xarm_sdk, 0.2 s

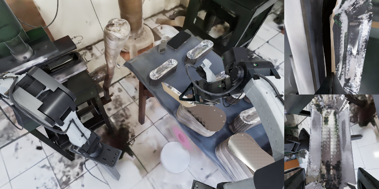R 241 -32 241, -12 68 -72, 46 -61 -65, 63. L 99 666 132, 38 56 -74, 42 61 67, 0. Camera -120 1 790, 49 19 -85, 36 -93 0
right.set_servo_cartesian([241.0, -31.9, 241.2, -138.0, -14.0, 24.6])
right.set_gripper_position(548)
left.set_servo_cartesian([99.4, 665.8, 131.9, 137.7, 0.0, 145.7])
left.set_gripper_position(1)

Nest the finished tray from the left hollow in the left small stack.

right.set_servo_cartesian([241.0, -31.9, 241.3, -137.9, -14.0, 24.6])
right.set_gripper_position(436)
left.set_servo_cartesian([89.9, 651.0, 157.4, 137.9, 0.2, 145.7])
left.set_gripper_position(0)
